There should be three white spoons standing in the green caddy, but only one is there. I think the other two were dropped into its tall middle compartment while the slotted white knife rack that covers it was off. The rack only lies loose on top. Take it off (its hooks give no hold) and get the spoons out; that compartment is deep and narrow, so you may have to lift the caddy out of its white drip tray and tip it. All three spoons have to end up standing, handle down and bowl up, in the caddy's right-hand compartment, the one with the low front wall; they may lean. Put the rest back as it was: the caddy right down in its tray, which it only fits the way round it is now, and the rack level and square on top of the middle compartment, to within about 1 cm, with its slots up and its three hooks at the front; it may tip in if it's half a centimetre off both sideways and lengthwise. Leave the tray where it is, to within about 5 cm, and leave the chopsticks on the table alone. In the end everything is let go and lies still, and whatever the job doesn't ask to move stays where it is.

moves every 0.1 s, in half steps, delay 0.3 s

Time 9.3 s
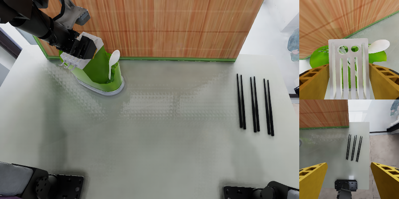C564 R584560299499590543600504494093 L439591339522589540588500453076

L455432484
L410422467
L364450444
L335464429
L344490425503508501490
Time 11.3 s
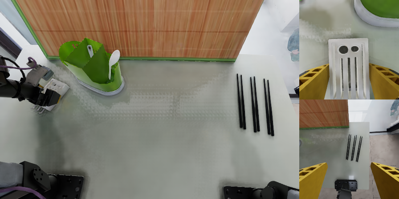C564 R584560299499590543600504494093 L392633320520590539589499455076

L500502496
L499502494500502496514
L500500496500502496506
L502484495499502498516
L502466495499502498509
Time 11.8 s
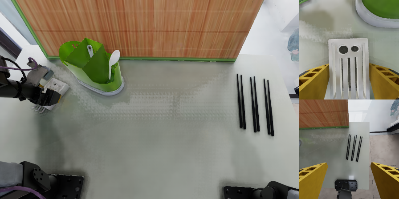C564 R584560299499590543600504494093 L392633321520589540589500455076

L505430496501502497507
L505394497506502499500
L524360504529498500500
L545348506546496499500
L574352498554494488500
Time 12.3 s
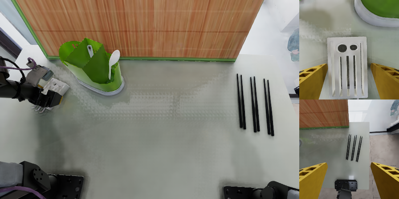C564 R584560299499590543600504494093 L392631320521590539589499455093

L596366497554496479500
L601372508555498472500
L599368518560498468500
L594372522560502463500
L592376523558504460500
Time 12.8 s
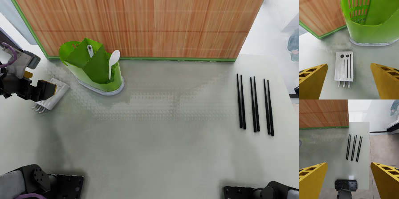C564 R584560299499590543600504494093 L402606320521575563590510457093

L589382529557508456500
L590386533556512454500
L594420555543508464500
L599448575532504478500
L566480571523498487500
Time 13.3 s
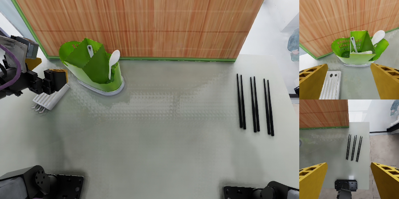C564 R584560299499590543600504494093 L421589322537546581590504457093

L523502558517488494500
L488488541521482497500
L484482527519486498500
L487476519517488499500
L489476514515490500500
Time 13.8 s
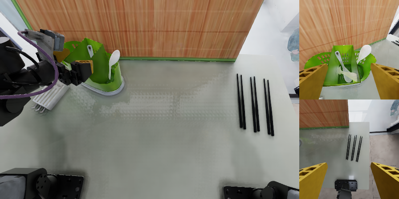C564 R584560299499590543600504494093 L438591331549535580586497449093

L490478511511492499500
L492480511509492500500
L492482511508492498500
L492482511508492498500
L492482511509492500500
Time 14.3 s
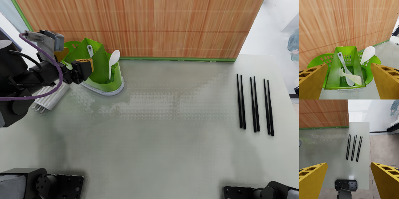C564 R584560299499590543600504494093 L437591333547531583587499451093

L491482509507492501500
L491484509507494501500
L493484508506494499500
L493484508506494499500
L491484509507492501500
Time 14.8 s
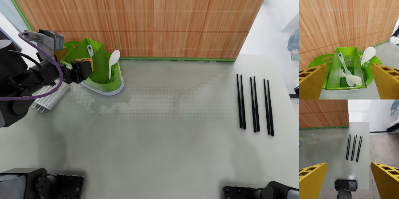C564 R584560299499590543600504494093 L437590333547530583587499451093

L491484509507492501500
L491484509507492501500
L491484509507492501500
L491484509506494499500
L493484508506494499500
L493484508506494499500
L491484509507492501500
L491484509507492501500
L491484509507492501500
L491484509507492501500
L491484509507494501500
L494484507506494499500
L494486507506496499500
L494486507506496499500
L494486507506496499500
L494488505504494500500
L494488505504494500500
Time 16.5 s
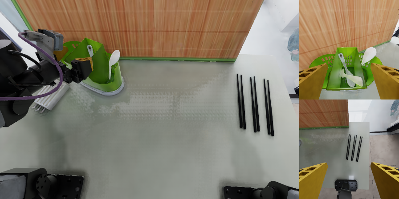C564 R584560299499590543600504494093 L437590333546530584588499452093

L494488505504494500500
L494500505504496500500
L494512505
L494528507
L493538508504496500500
L491526509506496499500
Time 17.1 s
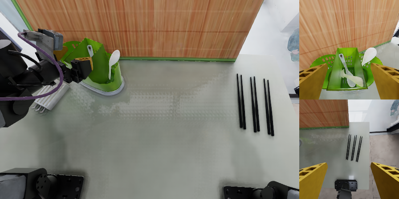C564 R584560299499590543600504494093 L437590333546529584588499452093

L492512511511494499500
L493490512513496500500
L494482511513496500500
L491484509509494500487
L492486506506496499487
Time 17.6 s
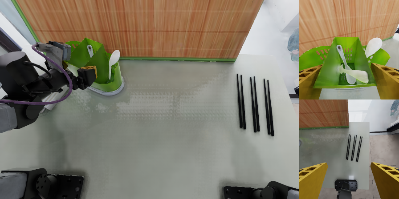C564 R584560299499590543600504494093 L437600333546532583588498452093

L492488506504496500493
L494490505
L495490504
L495488504
L495490504504496500460
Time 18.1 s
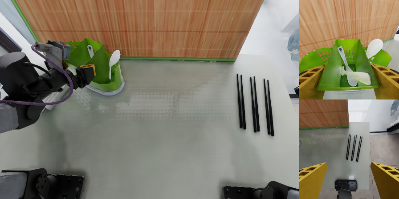C564 R584560299499590543600504494093 L436599334545530584588499453081

L495488504504496500460
L494490505504496500460
L494490505504496500460
L494490505504496500460
L494490505
L494490505
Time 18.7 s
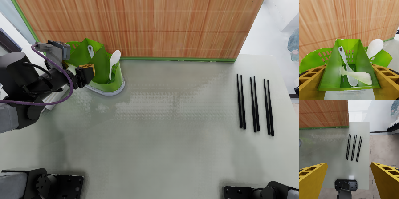C564 R584560299499590543600504494093 L436599334545530584588499453077

L494490505
L494490505
L495490504
L496474506508498498490
L498458510513500499490
L500434513520500500490
L500410515526500499490
L500390515526500499490
L500372515526500499490
L501376513519500498490
L500390509511500499490
L500416504502500499490
L498432501497500499490
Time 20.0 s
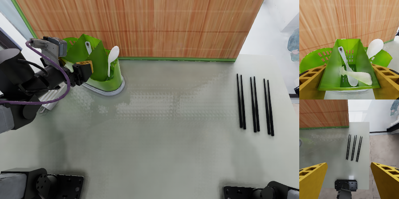C564 R584560299499590543600503494093 L436593334544527586589501454077

L500438500
L500438500504500500490
L499434503509500500490
L501428506513500499490
L502426508515500500490
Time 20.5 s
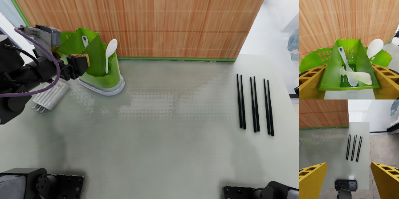C564 R584560299499590543600503494093 L436588334544532584589498454077

L502424510520500500490
L501422511520502500490
L501422511522502499490
L501422511522502499490
L502422510522502499490
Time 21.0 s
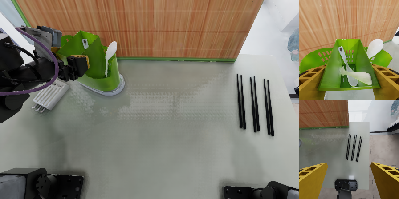C564 R584560299499590543600503494093 L435589333543536583589496455077

L504422509522502499490
L502420510522502499490
L502422510522502499490
L502422510522502499490
L502420510522502499490
L502420510522502499490
L502422510522502499490
L502420510522502499490
L502420510522502499490
L502420510522502499490
L502420510522502499490
L503420512522502499490
L502426510522502499490
L503452505515502500490
L504478503508502498490
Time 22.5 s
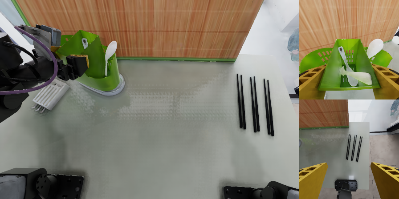C564 R584560299499590543600503494093 L435587333543535583589497455077

L504482503506502499490
L504482503506502499490
L507484497503500501490
L513482490496498502490
L523482469485492505490
L537482452473488508490
L544484438465480510490
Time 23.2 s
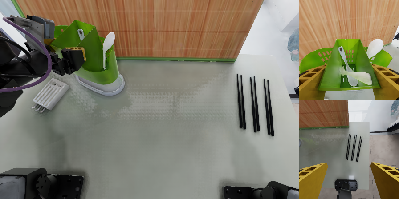C564 R584560299499590543600503494093 L435582334543531585589499455077

L539496431455472512490
L528514427449464513490
L519526427445460515490
L511532424443456515490
L507532424443454515490
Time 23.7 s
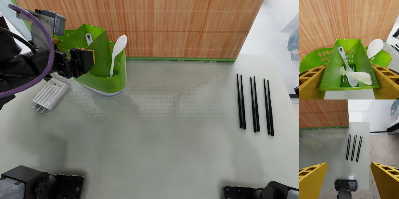C564 R584560299499590543600503494093 L447576324539545580591496458077

L508540428443452515490
L507552426441452516490
L507558421441452516490
L507556420441454516490
L508556417443454515490
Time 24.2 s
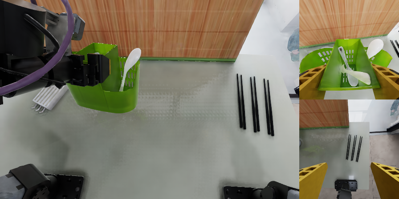C564 R584560299499590543600503494093 L457575310525569569596489476077

L508556417444454513490
L508562413444456513490
L509564410442458512490
L513566406441462510490
L517568404440464508490
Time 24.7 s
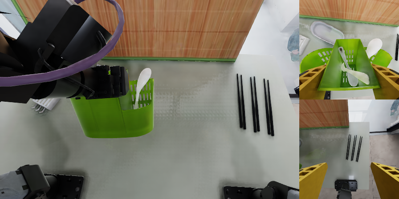C564 R584560299499590543600503494093 L467581297513587547599486500077

L505556420451472509490
L505556420451474508490
L508558417451474508490
L505556425454480510490
L508566417451480509490
